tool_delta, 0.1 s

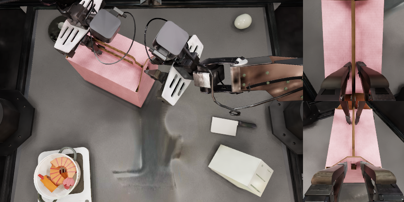R -7 488 204, -68 64 35, 45 -1 89, 22. L -138 516 270, 23 97 -12, -46 0 -89, 9. Camera 698, -1 97 24, 100 1 0

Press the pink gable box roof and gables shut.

R505499508500500500501 L500500500500500500499
